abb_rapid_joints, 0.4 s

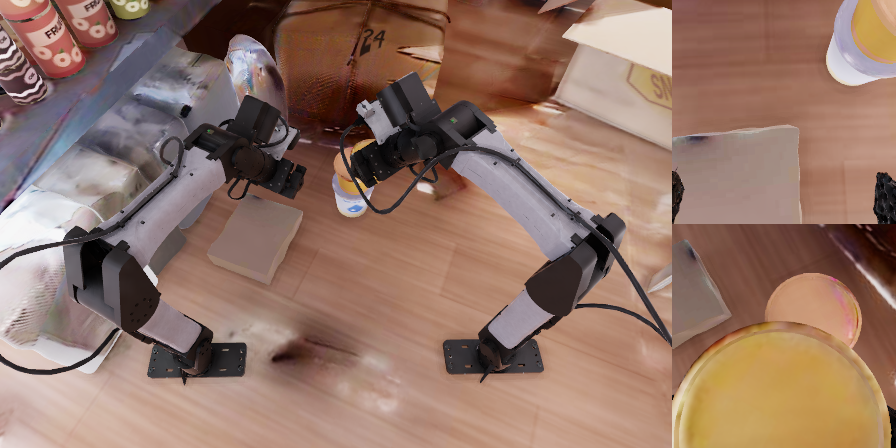R joints 38 91 98 -60 0 1, 316 -56 283, 46 37 -81, 61 -79 -1, 87. L joints -29 86 81 -54 0 -1, 330 132 218, 45 -24 -86, -47 -88 0, 93. Camera -199 17 900, 52 0 -86, -1 -100 -1
T_ROB_R: MoveAbsJ [38.4,91.0,97.7,-60.3,0.0,0.6], vmax, fine, tool0;
T_ROB_R: g_MoveTo 86.8;
T_ROB_L: MoveAbsJ [-28.5,86.0,80.7,-54.0,-0.2,-0.9], vmax, fine, tool0;
T_ROB_L: g_MoveTo 93.3;

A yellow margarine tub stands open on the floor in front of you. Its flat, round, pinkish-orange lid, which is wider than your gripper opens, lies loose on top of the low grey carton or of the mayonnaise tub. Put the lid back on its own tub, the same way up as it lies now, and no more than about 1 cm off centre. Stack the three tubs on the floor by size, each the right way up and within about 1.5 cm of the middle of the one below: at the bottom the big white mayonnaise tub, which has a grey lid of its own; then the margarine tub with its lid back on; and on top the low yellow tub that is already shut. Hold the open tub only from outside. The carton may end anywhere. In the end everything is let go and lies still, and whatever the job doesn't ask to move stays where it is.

T_ROB_R: MoveAbsJ [35.6,103.7,110.9,-63.1,-0.3,-0.6], vmax, fine, tool0;
T_ROB_R: g_MoveTo 83.9;
T_ROB_L: MoveAbsJ [-27.6,84.1,81.1,-52.7,-0.1,-0.5], vmax, fine, tool0;
T_ROB_L: g_MoveTo 94.0;
